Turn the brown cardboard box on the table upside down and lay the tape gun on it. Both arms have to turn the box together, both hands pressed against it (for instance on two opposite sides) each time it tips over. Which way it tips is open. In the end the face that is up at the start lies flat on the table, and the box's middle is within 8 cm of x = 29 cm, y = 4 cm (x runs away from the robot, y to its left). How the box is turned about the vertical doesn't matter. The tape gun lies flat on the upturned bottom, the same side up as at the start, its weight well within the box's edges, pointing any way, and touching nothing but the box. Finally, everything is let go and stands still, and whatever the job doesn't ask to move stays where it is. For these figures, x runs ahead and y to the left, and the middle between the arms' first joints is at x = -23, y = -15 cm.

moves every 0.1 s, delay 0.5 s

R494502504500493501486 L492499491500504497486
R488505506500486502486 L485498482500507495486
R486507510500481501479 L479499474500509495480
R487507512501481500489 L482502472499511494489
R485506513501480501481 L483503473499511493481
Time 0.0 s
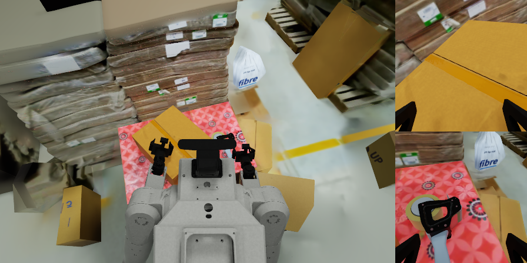C560 R559809402497539592600500504089e559795245 L436792405497537593594532491089e423794248

R485506513501480502488 L481503474499510494488
R483506513500479502481 L485506476500510494481
R484506514500480501489 L485509476500510494488
R484506515501480501481 L486513477500510494480
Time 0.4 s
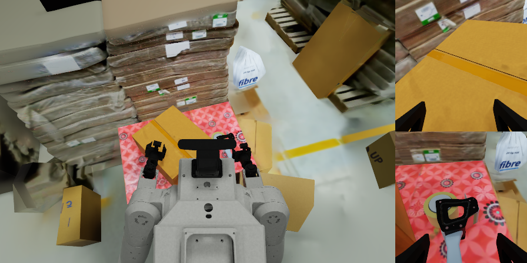C560 R552812405474539588596503527062e569796249 L429791398510536593595523480062e417789240

R483506516502480502488 L487513478500510494488e501489485
R483507516501480502481 L491515478500510495481e507494488
R483506516501480501488 L492515479501508494488
R483505517501480501481 L496517479501508494481
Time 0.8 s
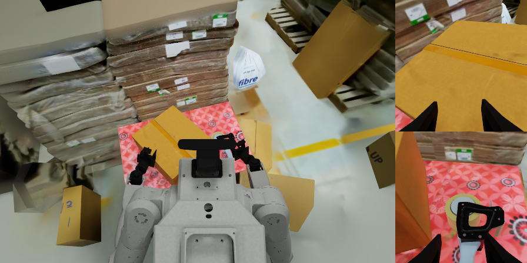C560 R544815410448538577584507554037e583797260 L422792388527533590594513468037e412781231

R483505518501481502488 L498521477500509495488
R483505520501481502500 L502524477501509496500e516501494
R482505519501481502500 L504525477501509496500e522506496
R481505519501481502500 L509527478502507495500
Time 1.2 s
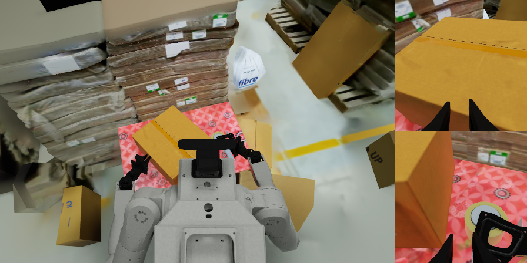C560 R537818414429535561567509574016e593797274 L417795381539530587590507457015e411777226

R482504521501481502500 L513528478502507496500
R488501516501488502500 L509518485501505498500e518505499
R488501515501489502500 L510519484500505498500e524507499
R484503512501487502500 L515522483502505498500
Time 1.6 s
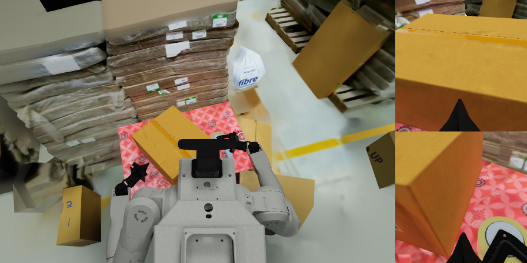C560 R527821419412533535540510591000e597796294 L417804371553525581583500445000e413775222

R482508510500487502500 L517524483502505498500
R485501512501490502500 L515521485501504499500e520505500
R489500510501492502500 L512516488501504500500e523507501
R491501508501494501500 L511513491
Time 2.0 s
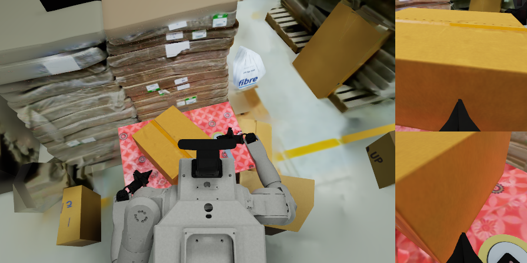C560 R523822425406531516520510597000e596795311 L421812363561521577579497438000e420776221

R492503505500496501500 L509510494501502499500
R492502502500496501500 L507508494
R493502501500497501500 L506507495e519507504
R494502501500497501500 L506506495500502500500e523508506
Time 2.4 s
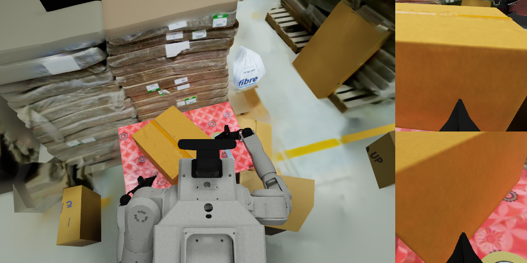C560 R518825428404529502505511599000e592794321 L427820358565518573575497434000e426778221

R494503500500497501500 L507506498
R494501502501497501500 L506506498501502500500
R493501502 L505506496
R495501500500498500500 L504504497e512505504
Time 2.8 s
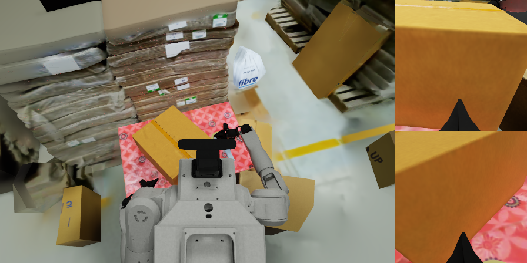C560 R516825430404528496499510599000e589792328 L430824355568517572573496432000e432779221

R496501498 L503502498e512505504
R497501498 L503501501
R497501499 L502501501
R497502499
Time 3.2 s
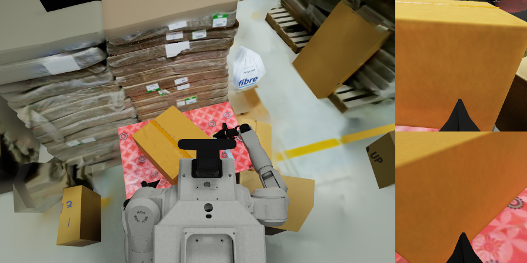C560 R515826431404528493496510599000e588792330 L431825354568516572573496432000e437781222

R498501499
R498501499
hold
hold
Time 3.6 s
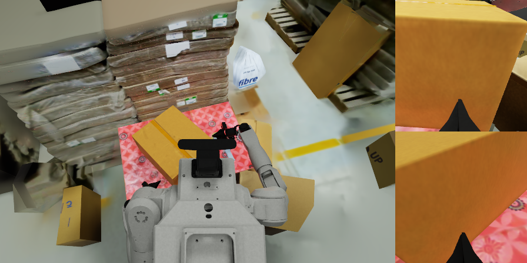C560 R515826431404528492495510599000e588792331 L432826353568516571573496431000e440781222

R493500493 L507501506
R487501487 L515501513
R483502483 L519500518
R483505482 L518499518
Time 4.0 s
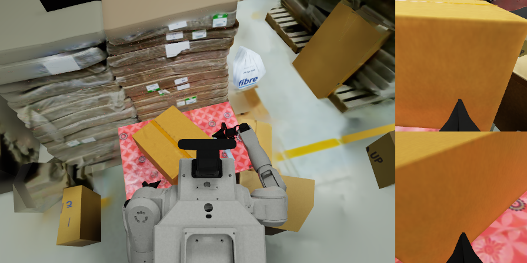C560 R514826431404528492494510599000e587792330 L432826353568516571572497431000e440782223

R485504484 L514499515
R487501487 L513499513
R489500489 L511498512
R490500489 L511498512
R491478492 L507476511
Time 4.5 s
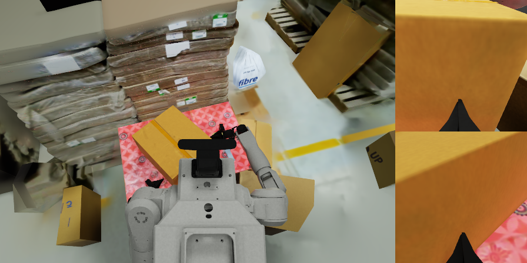C560 R509827426404528492494510599000e587793327 L438827358569517570572497430000e442784225

R491456494499497501500 L504454512e491496495
R490439494501495503500 L500436513503500499500e485495494
R489436492501495504500 L499432512504502499500
R489440489501495504500 L498436512503503500500
